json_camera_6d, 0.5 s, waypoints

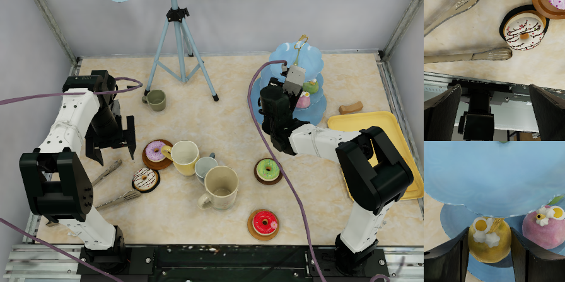R 205 -143 1027, 30 -69 66, 94 34 -7, 44. L -261 47 945, 4 54 84, 98 -19 8, 79. Camera 979, -4 -49 -87
{"right": {"position": [0.205, -0.143, 1.027], "rotation": [0.173, -0.645, -0.744, 0.939, 0.337, -0.073], "gripper": 0.044}, "left": {"position": [-0.261, 0.047, 0.945], "rotation": [-0.203, -0.820, 0.535, 0.979, -0.189, 0.081], "gripper": 0.079}}

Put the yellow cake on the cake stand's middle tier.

{"right": {"position": [0.206, -0.145, 1.043], "rotation": [0.175, -0.636, -0.752, 0.943, 0.328, -0.058], "gripper": 0.042}, "left": {"position": [-0.261, 0.047, 0.945], "rotation": [-0.203, -0.821, 0.534, 0.979, -0.190, 0.081], "gripper": 0.080}}
